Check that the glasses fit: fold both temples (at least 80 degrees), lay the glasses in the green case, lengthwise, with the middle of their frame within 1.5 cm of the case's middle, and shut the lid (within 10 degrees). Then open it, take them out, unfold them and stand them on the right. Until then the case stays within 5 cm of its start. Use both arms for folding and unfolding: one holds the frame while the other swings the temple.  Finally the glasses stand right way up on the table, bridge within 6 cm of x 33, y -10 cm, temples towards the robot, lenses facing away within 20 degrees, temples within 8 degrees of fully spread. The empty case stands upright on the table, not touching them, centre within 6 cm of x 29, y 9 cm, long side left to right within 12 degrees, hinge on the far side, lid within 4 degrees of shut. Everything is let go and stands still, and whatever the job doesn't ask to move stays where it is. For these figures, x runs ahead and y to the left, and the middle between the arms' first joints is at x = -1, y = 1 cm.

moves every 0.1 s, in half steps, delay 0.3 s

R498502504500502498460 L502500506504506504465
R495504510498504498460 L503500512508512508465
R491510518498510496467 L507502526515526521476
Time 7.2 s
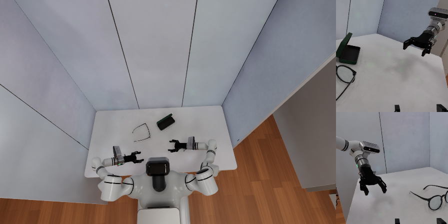C561 R499837358407534512516509598066e559786305 L445846340586542528541473413066e407788286

R489512525496514492486 L508504538523538529494
R482518533497518490495 L511502553530548536500
R478522541497522488500 L511502557534554542500
R474524547495526486500 L513500563536556544500
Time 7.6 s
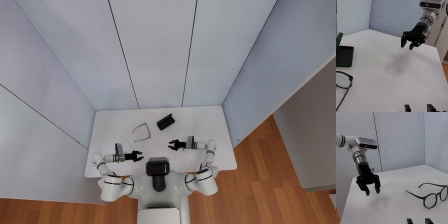C561 R498839363409538518523510597021e556788302 L447847344585550518528487405031e407786292

R473526553495528484500e475512471 L513502563536556542500
R471526557495528484500e481508475 L513502563536556542500
R477526561495530484500 L513500563534556544500
R475526559495530482500 L515498563536556542500
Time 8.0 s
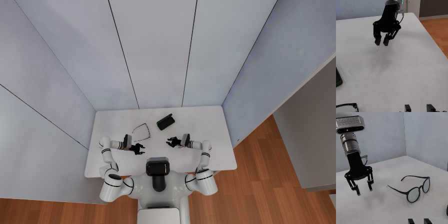C561 R493844373419549532541510591020e550791297 L450848355569572501487514402031e409781306

R471524557495528482500 L515498565536556542500e530468548
R477524561497528482500 L517500561534556542500e532468542
R479522563497528482500 L515498565536556542500
R477520557499524484500 L515500565536556542500
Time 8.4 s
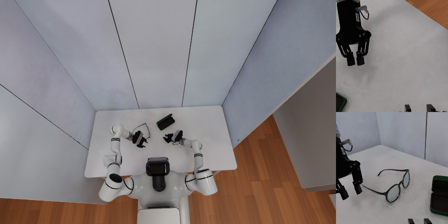C561 R488850385434560545562509578020e546791296 L452849367543590498443525421031e415774317

R477516551499520484500 L521498563534556540500
R482514539499516486500 L519498555530548536500
R482508533501512488500 L516500547526542531500
R487506521500508492500 L512500533519530523500
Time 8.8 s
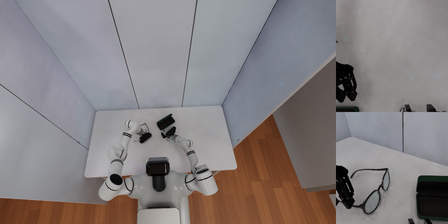C561 R485855397452569554578505563020e544789302 L454850380515598510411518458031e423770323

R489502515502502494500 L511498523511520515500
R494502506 L505498510506510506500e496490508
Re506496508 L502498504e490494505
Re508496506 L498496504
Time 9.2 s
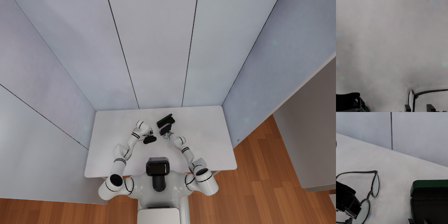C561 R483857402460572557582500557020e542787308 L456850387501597522402505482031e428769324

R504498504
hold
hold
hold
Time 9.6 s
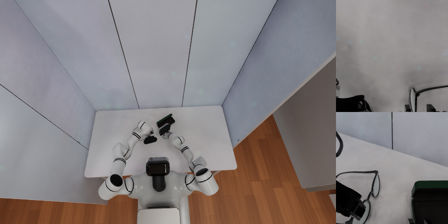C561 R482857402460572557582500557020e542787309 L457850388501597523402505483031e428768325

R496508506 L500510504
R493514512 L500522508
R487520517 L501534510
R483526525498502500500e486470547 L507540512
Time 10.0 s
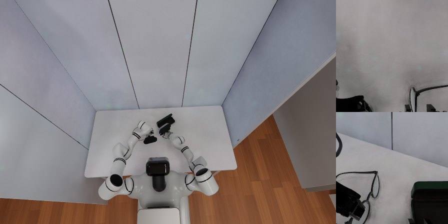C561 R482858403460572557582500557020e541785311 L456851388501597523402505483031e429768325

R483522523e485468549 L508532508
R489514523 L510522505
R491510516 L508510502
R491506510 L508504498e494494506
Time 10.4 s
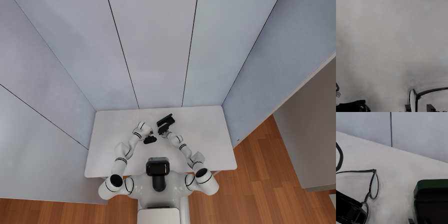C561 R479863406461573557583500556020e538782316 L456858390500597523402504483031e431767326

R492504502 L506500498e492494504
R494502500
R496500498
hold
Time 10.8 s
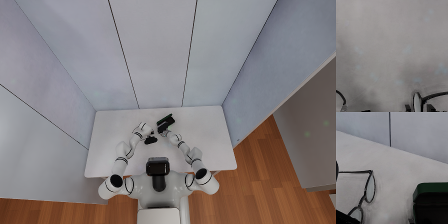C561 R478865409461572557583500556020e535779321 L457859390501597523402505483031e432766326

hold
R500504496
hold
hold
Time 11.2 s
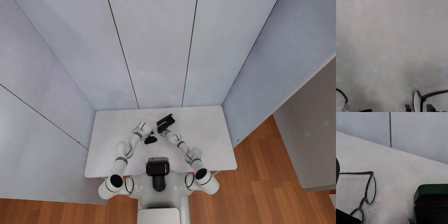C561 R478864409461572557583500556020e535778321 L457859391501597524402505483031e432766326

hold
hold
R500500500500500500479 L500500502500500500469
R500500500500500500479 L500500502500500500469
R500500500502500500491 L500500502500500500482
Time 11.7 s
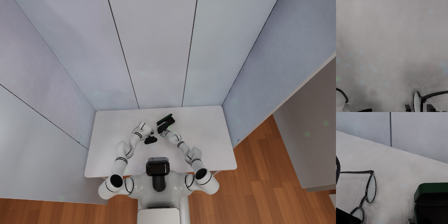C561 R478865408461572557583500556020e535779321 L457859390501597523402505483031e432766326

hold
hold
hold
hold
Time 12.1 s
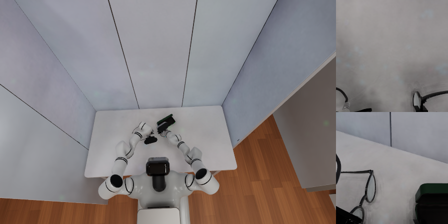C561 R478865408461572558583500556005e535779320 L457859391501597523402505483003e432765327

hold
R500498500
R500496500
R500492498500498500496 L502492496
R502488496 L500486492
R509490488500494500496 L493474482500496500498
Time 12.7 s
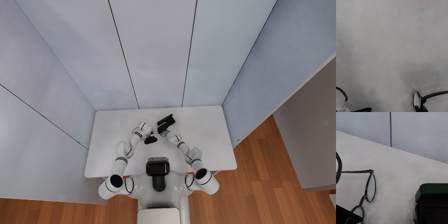C561 R478865408461572557583499556005e536779320 L457859391501597523402505483003e431766326

R513494479500492500496e546506496 L487464473500492502498
R517496475500492500496e552504497 L484462465500472502498
R521496477502490498496 L478464459500454502498e474504497
R521498477500492500496 L478466457500444502498e484498499
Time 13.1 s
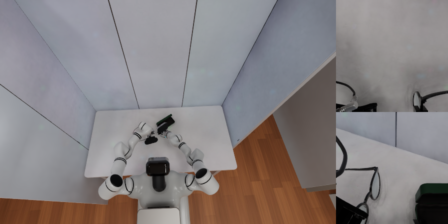C561 R478863403458572555579500561005e541781318 L458852387501597524403507476003e427767325

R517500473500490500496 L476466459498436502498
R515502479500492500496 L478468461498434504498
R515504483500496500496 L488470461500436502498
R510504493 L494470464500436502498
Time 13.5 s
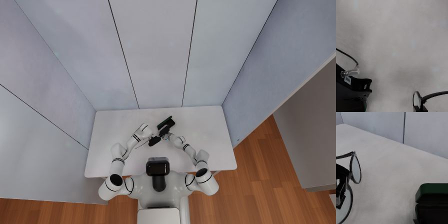C561 R480863398454572552574500567005e548782316 L454846379491597522420506440003e425768324

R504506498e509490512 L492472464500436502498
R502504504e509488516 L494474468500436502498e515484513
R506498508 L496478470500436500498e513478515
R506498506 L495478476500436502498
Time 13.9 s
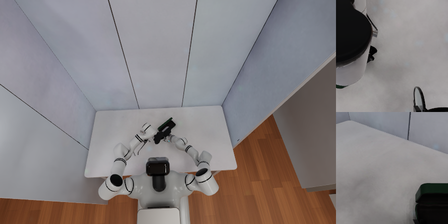C561 R481865395453572550573500568005e552782315 L452839371482597514459506409003e429768325

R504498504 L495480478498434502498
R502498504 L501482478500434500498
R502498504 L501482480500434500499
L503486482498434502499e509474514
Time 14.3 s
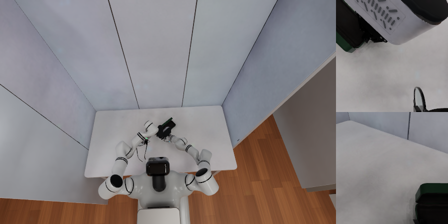C561 R481865395453572551573500568005e552781317 L451835365477597502516505401003e434764327

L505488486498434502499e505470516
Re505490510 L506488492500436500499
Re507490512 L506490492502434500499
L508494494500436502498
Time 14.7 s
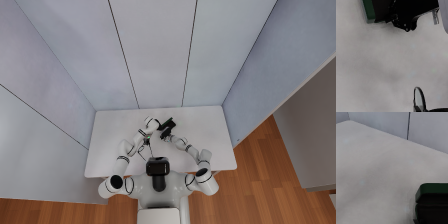C561 R482865396453572551573500568005e553781317 L452833361479597490557504418003e437761329

L508496496500438502499
L508494502502456500499
L502496500500472500499e492488508
L498498500500486502499e492490506
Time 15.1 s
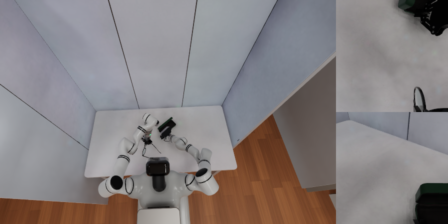C561 R482864396453572551573499568005e553780318 L455831360486597482590505456003e438757331

L498498502
hold
hold
L496500502
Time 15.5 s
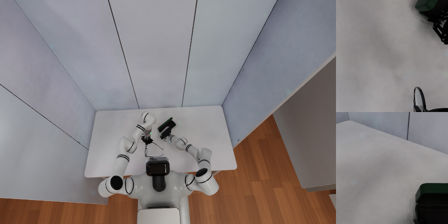C561 R482864396453572551573499568005e553780318 L455831360488597480594505467003e438756332

L496500502
hold
hold
hold
R500500500500498500514 L494504492
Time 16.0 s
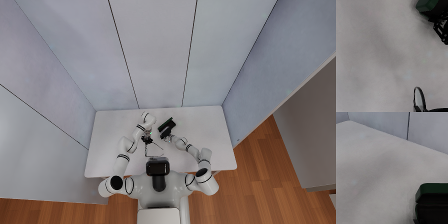C561 R482864396453572551573499568005e553779319 L455831360488597480594505467003e437757331

R500500500500498500510 L489508483
R504498498500500500507 L476518463
R506498494 L468524450
R515484485 L463528442
R521470479 L463528440e438542469
R527462473506484494500 L463528438e434536469
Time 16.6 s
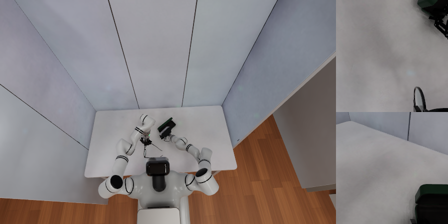C561 R482863395452572551573500569014e556779318 L450834353488597481594506466003e430764327

R530458469512472491500 L461526442
R529456471519460487500 L465528450
R521456473525448485500 L468530454
R517452481531444486500 L481534473e459508482
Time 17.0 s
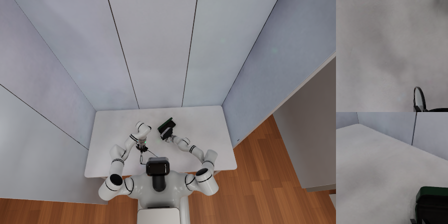C561 R485855390449570549565494576014e564776317 L444838343488597481594505466003e421771322

R515448487533446488500 L491536488e466494496
R509448488535446490500 L497528510
R504442496537448490500 L499524518
R492438496542446492500 L505518526
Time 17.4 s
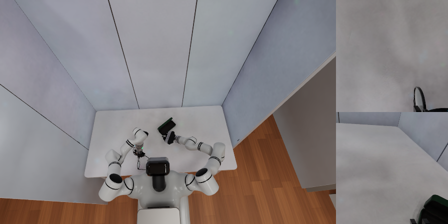C561 R487848382437568539527471592014e574760326 L440845338487597480594505466003e416774317

R489450481542444492500 L509514526
R493464474542446492500 L510516531e505482520
R489462477544446496500 L508516530e507480520
R485464477544450498500 L506516530
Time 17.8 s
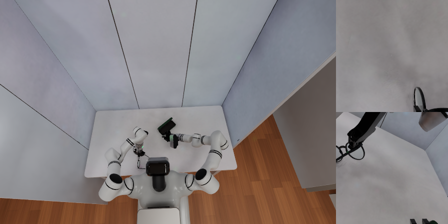C561 R485835378426561529484442580014e574743334 L440850342487597480594505467003e416772320

R481466477546452498500 L508516530
R473466475546454502500 L509518528
R473468477546454504500e506518492 L509520526
R473474477538462504500e502518494 L509518522
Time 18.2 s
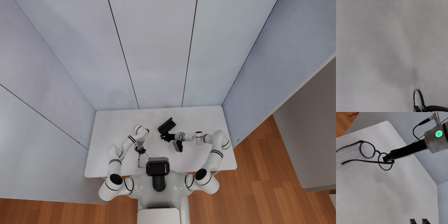C561 R481829373418554520461423551014e575743334 L441853347487597480594505467003e419769323

R479482479534468502500 L509518520
R487488487518482503500 L509516518
R494496498506494502500 L509512514
R496498500 L507508510
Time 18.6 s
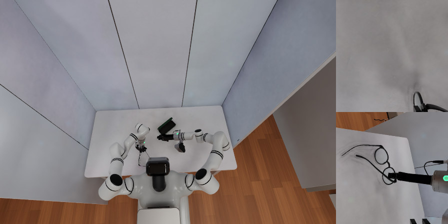C561 R476823368413548510453413512014e575744333 L442856352487597480594506467003e423767325

L506508506
L506504502
L506502500e494496502
L506502500e494496502
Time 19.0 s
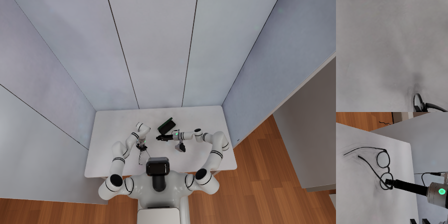C561 R475822368412547509453412509014e575745333 L442858354487597480594506467003e426766326

hold
hold
hold
hold
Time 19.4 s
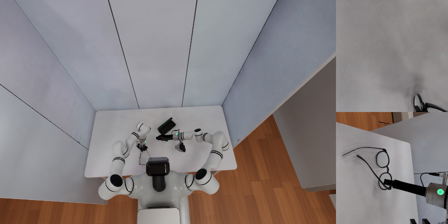C561 R475822368412547509454412508014e575745333 L443859354487597480594505467003e426765327

L500502500500500498514
L500504500500500498513
L500504500500500500509
hold
L502498502500498500500
